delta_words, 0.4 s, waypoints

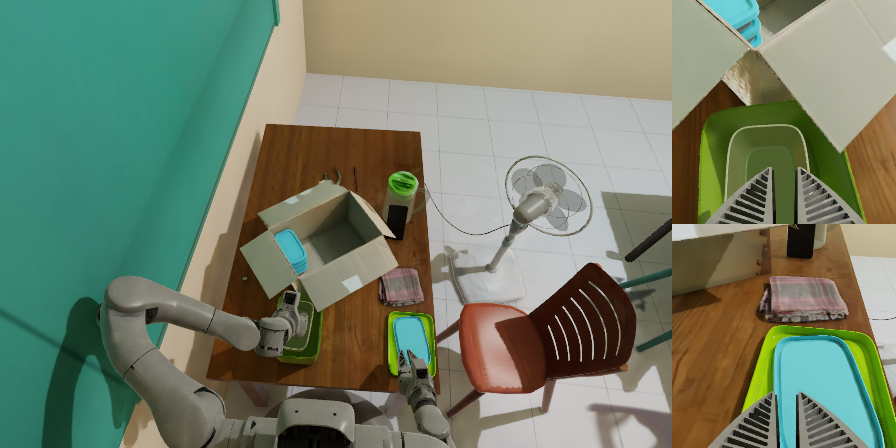R 244 1349 409, -5 61 79, 100 0 6, 15. L -107 1263 508, 12 86 50, 98 -2 -21, 17. Camera 1420, 1 82 57, 100 -1 0

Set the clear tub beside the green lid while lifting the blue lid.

R left 1 down 3 away 1 tipaway 0 close 1 L left 12 down 4 ccw 2 tipleft 1 open 1
